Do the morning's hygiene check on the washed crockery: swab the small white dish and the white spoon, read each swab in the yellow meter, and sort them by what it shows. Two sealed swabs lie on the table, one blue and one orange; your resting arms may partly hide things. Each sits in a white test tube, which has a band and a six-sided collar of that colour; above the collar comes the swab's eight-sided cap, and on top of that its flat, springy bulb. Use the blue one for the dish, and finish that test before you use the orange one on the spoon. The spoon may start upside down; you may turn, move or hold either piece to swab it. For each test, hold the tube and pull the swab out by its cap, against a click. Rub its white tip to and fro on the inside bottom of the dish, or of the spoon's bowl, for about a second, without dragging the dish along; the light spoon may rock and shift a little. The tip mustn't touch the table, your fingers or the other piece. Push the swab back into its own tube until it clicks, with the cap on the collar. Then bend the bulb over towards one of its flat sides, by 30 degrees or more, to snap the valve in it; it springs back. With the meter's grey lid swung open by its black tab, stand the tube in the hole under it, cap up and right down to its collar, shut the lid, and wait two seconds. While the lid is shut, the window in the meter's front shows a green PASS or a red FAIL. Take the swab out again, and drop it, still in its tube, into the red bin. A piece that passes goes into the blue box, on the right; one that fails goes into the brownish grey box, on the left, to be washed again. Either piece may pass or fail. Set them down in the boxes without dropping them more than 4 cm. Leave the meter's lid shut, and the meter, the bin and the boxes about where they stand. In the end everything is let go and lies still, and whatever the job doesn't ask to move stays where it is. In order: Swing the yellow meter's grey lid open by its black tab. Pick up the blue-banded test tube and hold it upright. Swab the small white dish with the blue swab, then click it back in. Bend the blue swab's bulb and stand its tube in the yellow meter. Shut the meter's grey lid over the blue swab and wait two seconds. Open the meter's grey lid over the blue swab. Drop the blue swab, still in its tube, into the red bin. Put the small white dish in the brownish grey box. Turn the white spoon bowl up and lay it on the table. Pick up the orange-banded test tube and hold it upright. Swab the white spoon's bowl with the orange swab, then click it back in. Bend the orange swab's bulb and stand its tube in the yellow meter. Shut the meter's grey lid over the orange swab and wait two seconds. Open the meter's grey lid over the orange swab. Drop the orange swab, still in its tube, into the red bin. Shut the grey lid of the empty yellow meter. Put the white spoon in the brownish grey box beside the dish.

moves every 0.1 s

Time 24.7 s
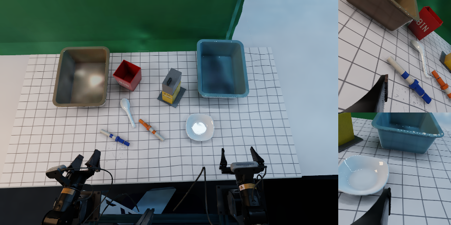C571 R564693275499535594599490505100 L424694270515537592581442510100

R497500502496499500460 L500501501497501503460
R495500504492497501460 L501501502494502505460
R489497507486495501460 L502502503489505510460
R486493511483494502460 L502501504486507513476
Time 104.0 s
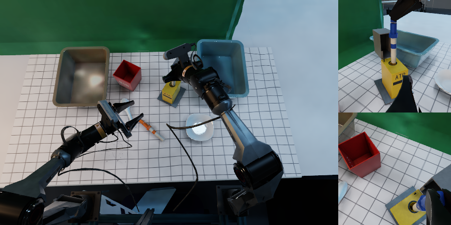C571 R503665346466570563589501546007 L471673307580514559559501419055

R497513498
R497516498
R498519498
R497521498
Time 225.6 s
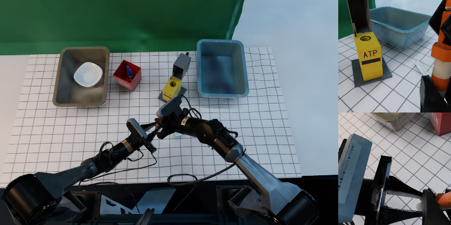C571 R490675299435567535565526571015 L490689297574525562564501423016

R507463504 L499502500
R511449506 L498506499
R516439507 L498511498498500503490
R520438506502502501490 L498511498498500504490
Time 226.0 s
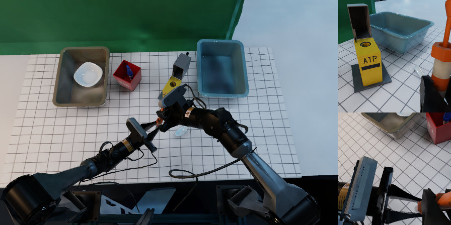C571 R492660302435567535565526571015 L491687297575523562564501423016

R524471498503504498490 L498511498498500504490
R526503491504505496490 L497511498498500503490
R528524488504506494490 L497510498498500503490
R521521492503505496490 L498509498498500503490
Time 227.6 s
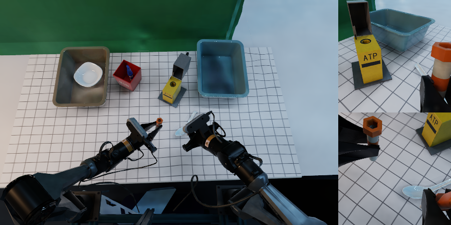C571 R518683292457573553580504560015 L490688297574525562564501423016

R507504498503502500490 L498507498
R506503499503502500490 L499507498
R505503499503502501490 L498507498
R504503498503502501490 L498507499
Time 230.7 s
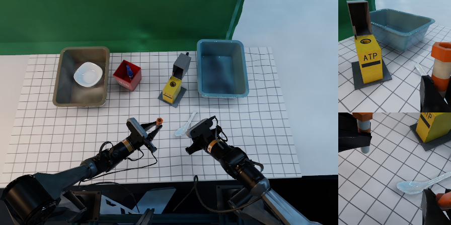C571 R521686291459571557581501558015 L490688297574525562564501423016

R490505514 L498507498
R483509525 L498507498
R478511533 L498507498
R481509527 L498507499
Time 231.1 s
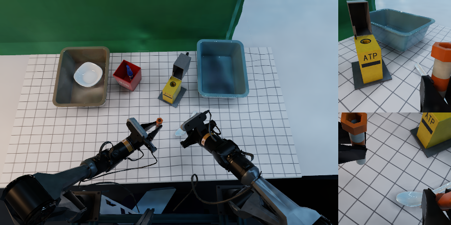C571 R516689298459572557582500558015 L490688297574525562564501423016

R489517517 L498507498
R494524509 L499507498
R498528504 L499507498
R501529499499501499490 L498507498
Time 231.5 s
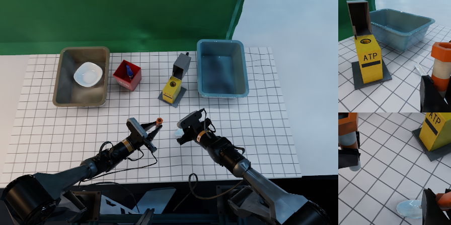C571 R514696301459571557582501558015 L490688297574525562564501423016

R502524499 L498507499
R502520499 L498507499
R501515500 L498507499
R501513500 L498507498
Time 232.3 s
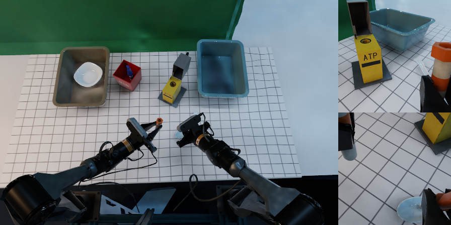C571 R514701300458570558582501558015 L490688297574525562564501423016

R501506500498500498490 L499506498
R506505505498502499490 L499505499
R506505505 L499504499
R507505507498502498490 L499503499
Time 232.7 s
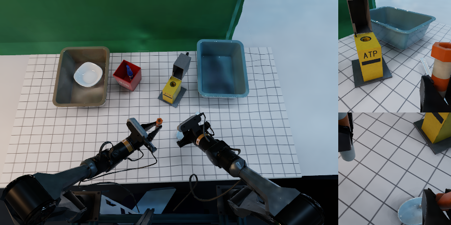C571 R514701300459570558582501557015 L490689297574526562564501423016

R507505508498502499490 L499503499
R505504507 L499503499
R501504502 L499503499
R498504499499498499490 L500503499
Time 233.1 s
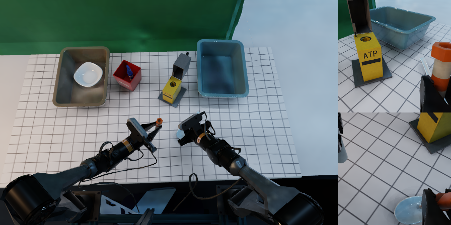C571 R516702301460571558583501556015 L490689297574526562564501423016

R496504496499497499490 L500503499
R497504497 L499503499
R498504498 L499503499
R499504498 L500503499
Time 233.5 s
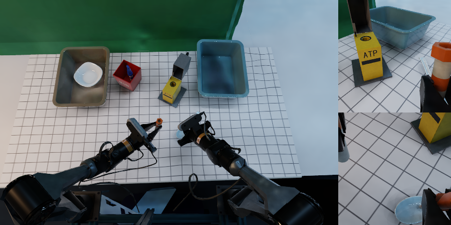C571 R515702301460571558582500557015 L490689297574526562564501423016

R499504499 L500503499
R499504499 L500502499
R499504499 L500502499
R499504499 L500502499
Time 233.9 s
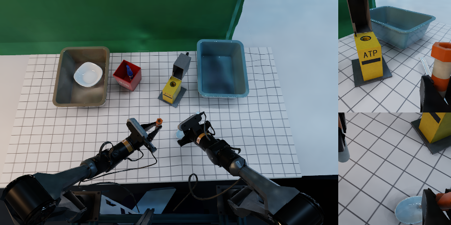C571 R515702301460571558582500557015 L490689297574526562564501423016

R499504499 L499502500
R499504499 L499502500
R500503499 L499502499
R500502499 L500502499
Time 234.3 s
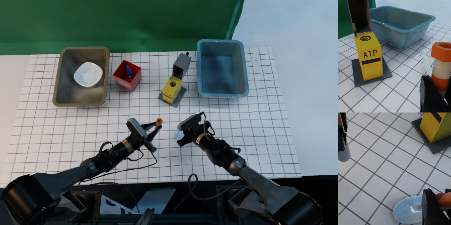C571 R515702301459571558582500557015 L490689297574526562564501423016

R500503499 L500502499
R500503499 L500502499
R500503499 L500502500
R500503499 L499502500
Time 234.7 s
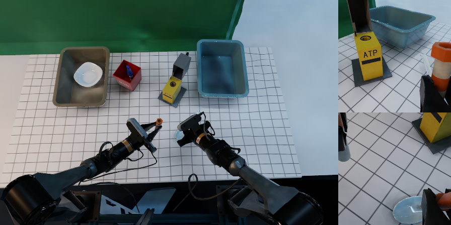C571 R515702301459571558582500557015 L490689297574526562564501423016

R500503499 L499502500
R500502500 L500502500
R500502500 L500502499
R500502500 L500502499
R500502500 L500502500
R500502500 L499502500
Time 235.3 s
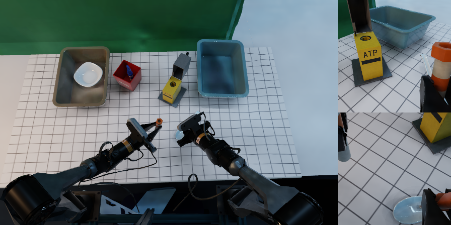C571 R515702301459571558582500557015 L490689297574526562564501423016

R501502499 L499502500
R500502500 L500502499
R500502500 L500502499
R501502499 L500502499
R499502497 L500502500
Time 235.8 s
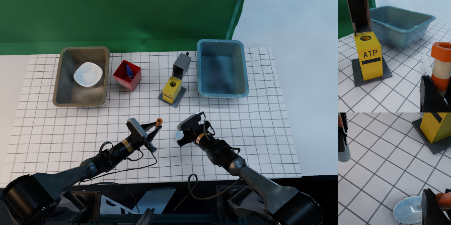C571 R515702301459571558582500557015 L490689297574526562564501423016

R497502494499498500490 L500502500
R496502493 L499502500
R497502493 L500502500
R503502499 L500502499
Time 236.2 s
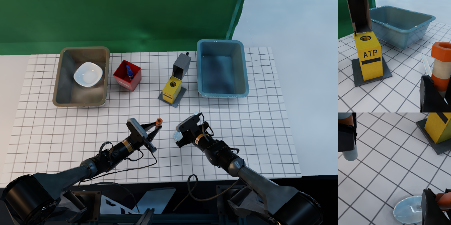C571 R513702300458571557581500559015 L490689297574526562564501423016

R508502505499503499490 L500502499
R510502507499504500490 L500502500
R511502509499504500490 L499502500
R505502502499501499490 L499502500
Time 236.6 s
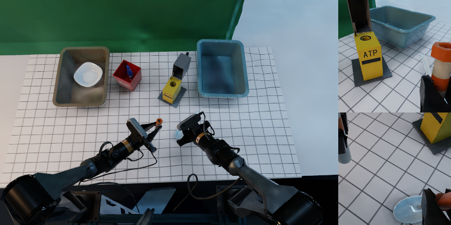C571 R514702301459571558582501557015 L490689297574526562564501423016

R499502496499498499490 L500502500
R497502492499497499490 L500502499
R496502490499496499490 L500502499
R501502496499499500490 L500502499
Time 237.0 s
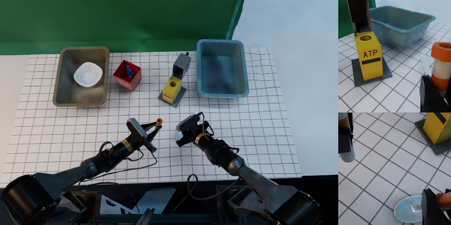C571 R513702300459571557581500559015 L490689297574526562564501423016

R507502502499502500490 L500502500
R510502505499504500490 L499502500
R510502507499504500490 L499502500
R506502502499502500490 L500502499
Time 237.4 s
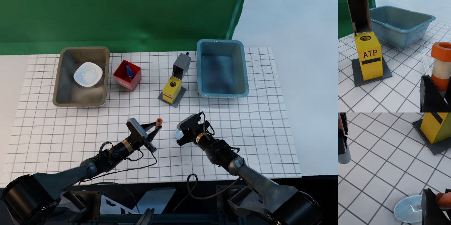C571 R514702301459571558582501557015 L490689297574526562564501423016

R501502496499499499490 L500502499
R500492496 L500502499
R501482496 L500502500
R499463497498499501490 L500502500
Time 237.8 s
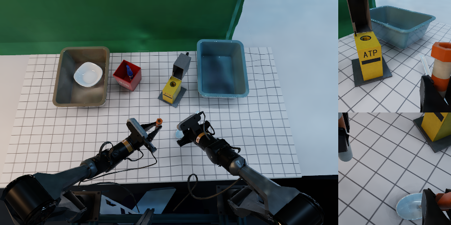C571 R514700300460573556582501557015 L490689297574526562564501423016

R496444500500499502490 L499502500
R487434503500496505490 L499502500
R481433503498494508490 L500502500
R476434502497492509490 L500502499
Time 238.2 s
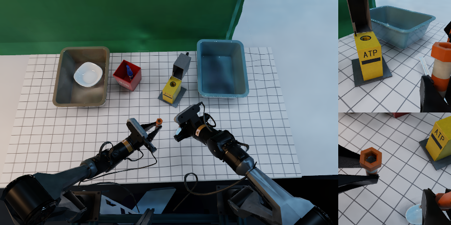C571 R508682301453572552579507561015 L490689297574526562564501423016

R475434502496491511490 L500502499
R475434502496491511490 L500502499
R475437502495491510490 L500502500
R475449501495492509490 L499502500
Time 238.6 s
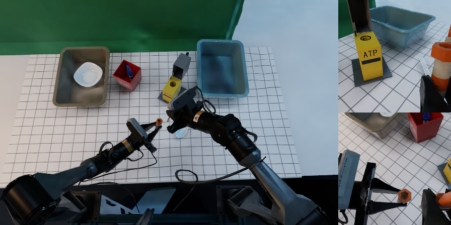C571 R499661302440567543570520568015 L490689297574526562564501423016

R477460500496493508490 L499502500
R486480499497496505490 L500502499
R493494498499498502490 L500502499
R498502498 L500502499
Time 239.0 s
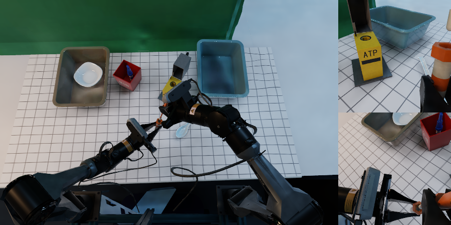C571 R494655303435566538566526570015 L490689297574526562564501423016

R500503498 L500502500
L500502500
L500502500
R500496501 L500502499
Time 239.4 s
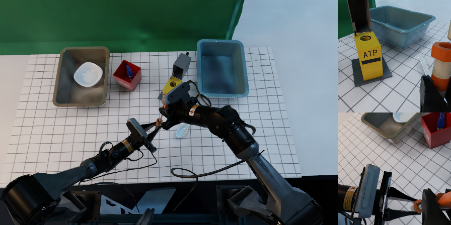C571 R494656302435566537566526570015 L490689297574526562564501423016

R500496501 L500502499
R500496500
R501497500 L499502500
R501497500 L499502500
R501497500
R501496501
R501496501
R501496500
R501496500
R501496501
R501496501
R501496500
R501496500
R501496501
R501496501
R501496500
R501496500
R501496501
R501496500
R501496500
R501496501
R501496501
R500496501501500499490
R499496502501500496490
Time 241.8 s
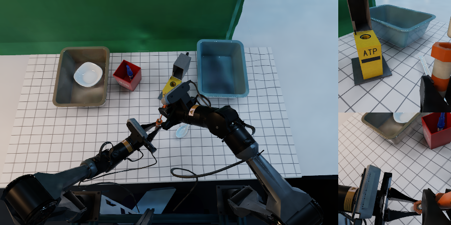C571 R493656302435566537566526571015 L490690296574527562564500423016

R499498502501500497490
R500500501
R501504499
R500506499
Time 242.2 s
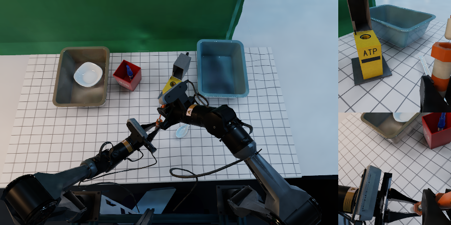C571 R492657302436567537566524571015 L490690296574527562564500423016

R500510499
R500510500
R500508500
R500506500
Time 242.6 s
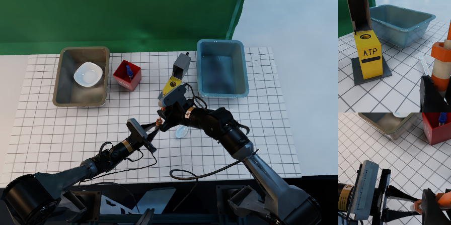C571 R492661302437568537567524571015 L490690296574527562564500423016

R499505500
R499506500
R499506500
R499504500
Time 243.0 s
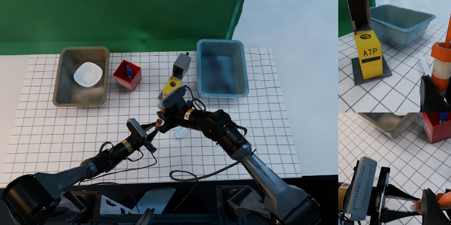C571 R492664301437568537567523571015 L490690296574527562564500423016

hold
hold
hold
hold
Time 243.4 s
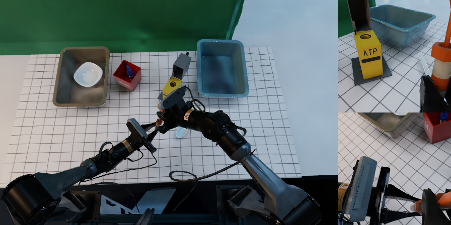C571 R492664301437568537567523571015 L490690296574527562564500423016

hold
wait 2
R499504499
R498510498
R497519496500500502490
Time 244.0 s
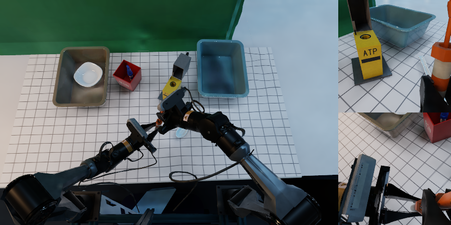C571 R491667301437568537567523571015 L490690296574527562564500423016

R495526495
R495525496
R495522497
R495520498
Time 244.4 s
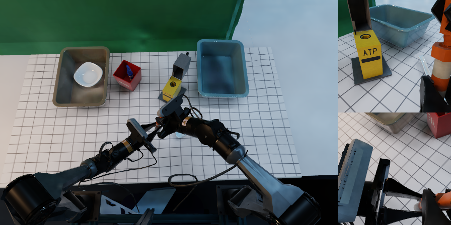C571 R490674299435566538566524571015 L490690296574527562564500423016

R495521498
R495521498
R495522497 L501498501
R496518497 L502495501
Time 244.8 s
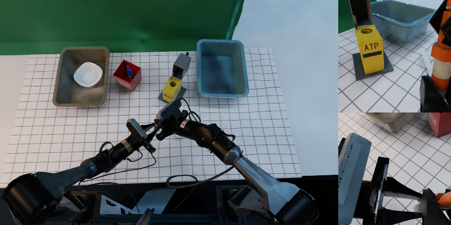C571 R489678299435564539567525570015 L489692296573530562565501424016

R498515497 L503493501502500497490
R498512497498498498490 L504490501502500496490
R498511496499497498490 L505489500502501496490
R499510496499497498490 L505488500502501496490
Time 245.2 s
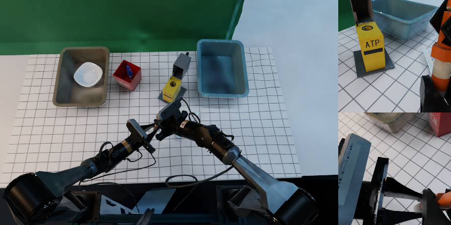C571 R488679299434564540567526570015 L488693296572531562565502424016

R500508497499498498490 L505488500502501496490
R500506497498498497490 L505488501502501496490
R501502497498498497490 L506487501502501495490
R501498498498498498490 L505487501502500495490
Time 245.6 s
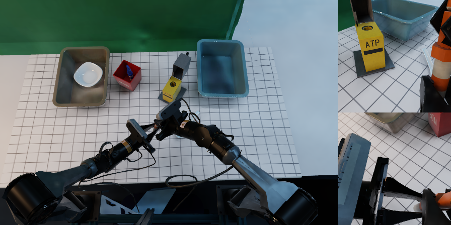C571 R488679299434564539567525570015 L488693296572531562565501424016

R502495498498498498490 L505488501502500496490
R502493498498498498490 L505489500502501497490
R502494498 L505489500502501497490
R501495498 L504490501502500497490
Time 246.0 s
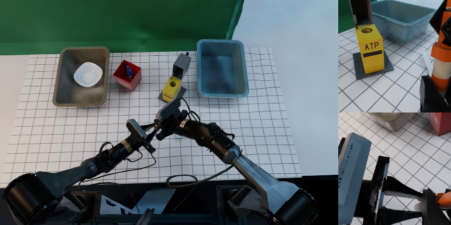C571 R489678299435566538566525571015 L489692296573529562565501424016

R501496498 L504491501502500497490
R501496499 L504491501502501497490
R501496499 L504492501
R501497498 L504492501
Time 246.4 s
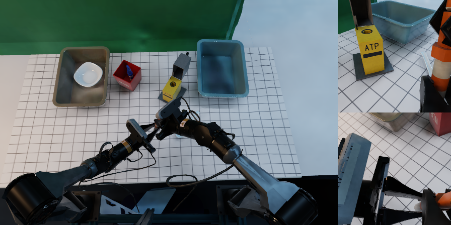C571 R489678299435566538566525571015 L489692296573529562565501424016

R501497498 L503492501
R501497498 L503493501
R501497498 L503493501
R501497498 L503492501
R501498498 L503493501
R501497498 L503493501
R501498498 L503493501
R501498498 L503493501
R501498498 L503493501
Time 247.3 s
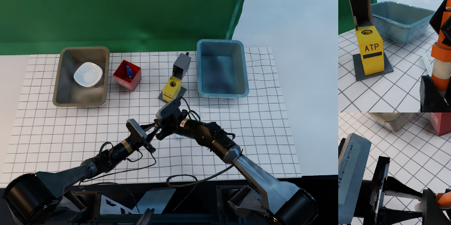C571 R489678299435566538566525571015 L489692296573528562565501424016

R501498498 L503493501
R500499498 L503494501
R500499499 L502495501
L502495501
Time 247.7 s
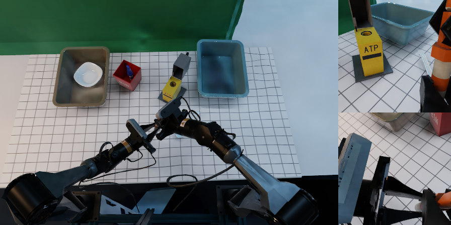C571 R489677299435566537566525571015 L489691296573528562565500424016

L502495501
L502496501
L502496501
L502496501
L502496501
L502496501
R500500499500500500514 L502496501
R500500499500500500513 L502496501
R500500500500500500510 L502496501
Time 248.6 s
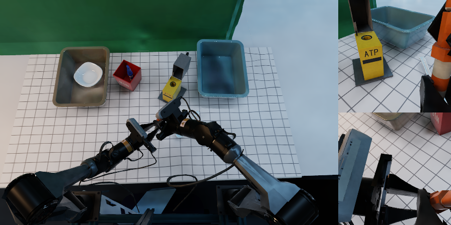C571 R489677299435566536566526571026 L490690297574526563565501424016

hold
L499502499
L499502499
R501497502499507499500 L499502499
R502494502498515498500
R503490503497521498500 L499502499
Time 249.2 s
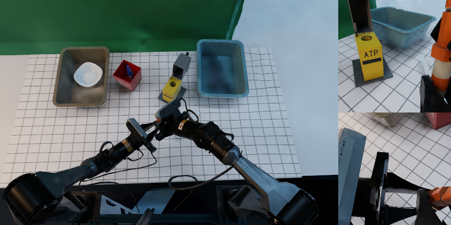C571 R490678298441570539572525564027 L490690297574525562564501424016

R503486506498523499500 L499502499
R503484508499523499500 L499502499
R503486506498523499500 L499502499
R504488505497523498500 L499502499
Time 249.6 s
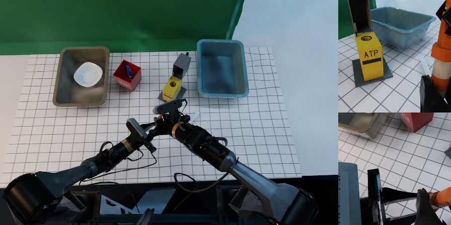C571 R491673299454573551587525542027 L490690297574525562564501424016

R503491504496523497500
R503493504495522496500
R503495504495522496500
R503495503495522496500
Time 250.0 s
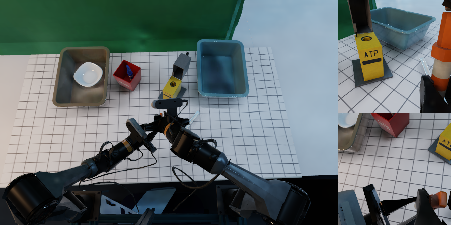C571 R492669300471577557596523518027 L490689297574525562564501424016

R503496503496522496500 L500502499
R502499502497515497500 L500502500
R501501501499508498500
R500503501 L500502499
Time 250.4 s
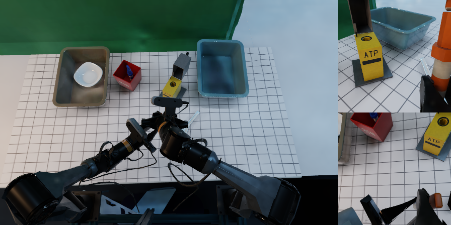C571 R493668300482579559598521501027 L490689297574525562564501424016

R499503501
R498503502
R498503501
R498503501
R498503501
R498503502
R498503502
R498503501
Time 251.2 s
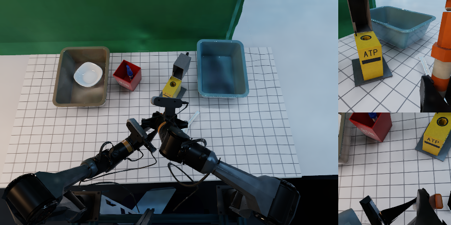C571 R493668300483579559598520501027 L490690297574526562564501423016

R498502501
R498502501
R498502501
R498502501
R498502501
R498502501
R498502501
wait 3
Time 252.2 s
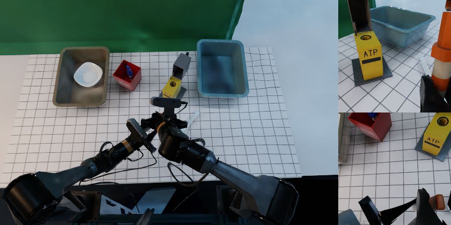C571 R492669301484579559598519501027 L490690297574526562564501423016

hold
hold
R500499500500499500472
R500499500500499500472
R500499500500500500487
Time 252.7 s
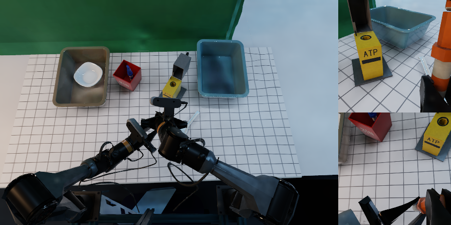C571 R492669301484579559598519501007 L490690297574526562564501423016

R500499500500500500493
R500500500500500500493
R500500500500500500493
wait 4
R501500500500501508493
R502500500500502516493
R503500499499502522493
